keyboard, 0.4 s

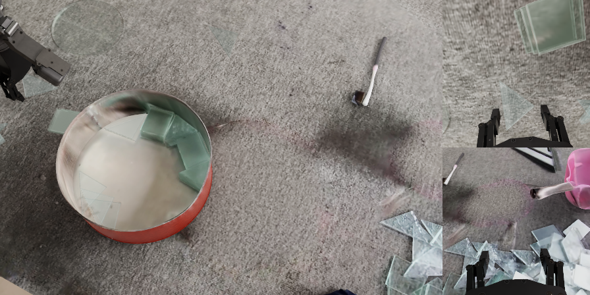R 452 679 148, 17 56 81, 98 2 -21, 72. L -384 803 522, 0 100 0, -43 0 -90, 60. Camera 826, 0 90 43, 100 0 0

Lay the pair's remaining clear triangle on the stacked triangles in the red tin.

L> a1 f7 x1
